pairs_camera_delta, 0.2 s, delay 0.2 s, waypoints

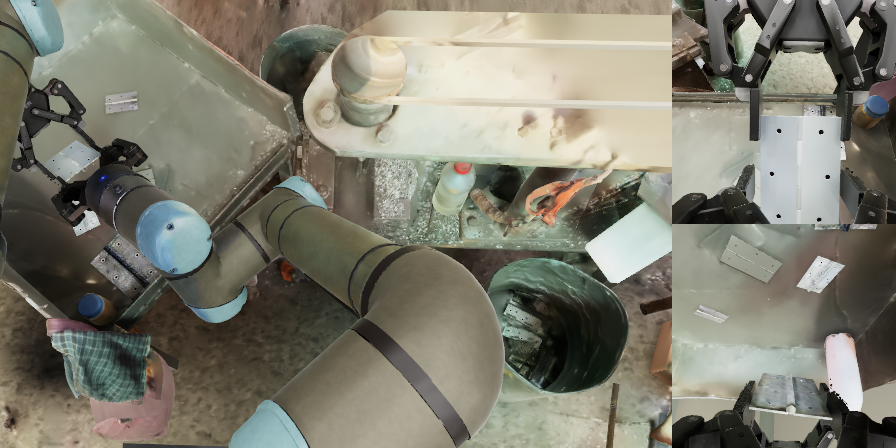R -380 -85 883, -66 -34 67, -64 72 -26, 64. L -409 -101 911, 40 61 69, -63 73 -27, 71. Camera 990, -1 -36 -93

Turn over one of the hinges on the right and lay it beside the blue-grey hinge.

R: position x=+0 y=+0 z=+0 rotation rx=-20.4 ry=-10.3 rz=+20.2 grip=-19 | L: position x=+1 y=-1 z=+0 rotation rx=-0.1 ry=+0.1 rz=+0.2 grip=+16
